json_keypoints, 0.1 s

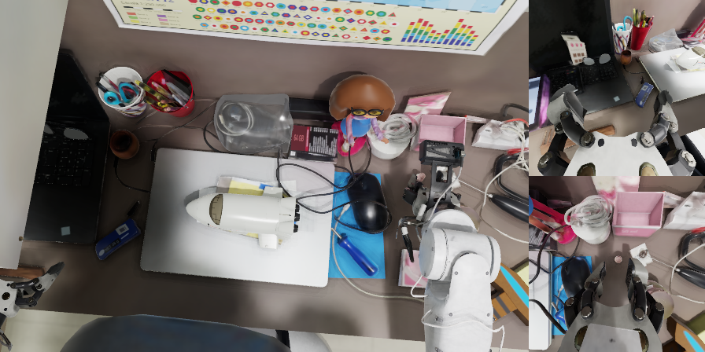R 453 -345 72, 67 -1 -74, -1 -100 0, 38. L 255 351 150, 94 -23 -26, -25 -97 -2, 120. Camera 203 -59 1029, 23 2 -97, 9 -100 0
{"right": {"points": [372.3, -344.4, 160.9, 453.0, -316.4, 71.7, 452.3, -374.4, 71.8]}, "left": {"points": [142.4, 379.0, 181.6, 237.3, 282.9, 148.8, 272.1, 418.7, 151.4]}}

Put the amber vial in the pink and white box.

{"right": {"points": [372.3, -344.6, 160.9, 453.0, -321.0, 71.8, 452.4, -370.4, 71.9]}}
